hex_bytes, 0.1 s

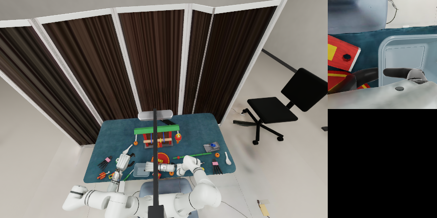R -179 1216 388, -27 96 0, -96 -27 0, 4, tips 3 108 100, -9 113 133, -14 82 80, -29 82 69, -48 84 66. L -270 990 401, 63 67 39, 13 -59 80, 32, tips -4 95 113, 14 121 138, 14 82 76, 29 81 63, 47 85 58. Camera 1255, -3 73 69, 100 4 0

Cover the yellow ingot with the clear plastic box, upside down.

807824772800800800FFF8008008008008008008008008008008008008008008008008008008008008009E8800800800800800800800800800800800800800800800
